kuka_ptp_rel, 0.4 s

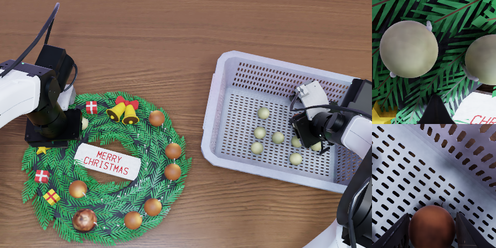R joints -28 106 53 -10 -20 -51, 375 -376 32, 53 12 -84, 43 -89 15, 37. L joints -16 111 67 -48 6 -16, 311 150 29, -4 -10 -99, 3 -99 10, 0. Camera 4 -7 833, 40 -11 -91, -3 -99 11

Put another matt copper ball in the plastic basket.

R: PTP_REL {A1 -0.53, A2 -5.34, A3 0.66, A4 -6.28, A5 -0.20, A6 -0.58}
R: GRIP(48.2)
L: PTP_REL {A1 0.13, A2 -0.04, A3 -0.05, A4 0.00, A5 0.00, A6 0.13}
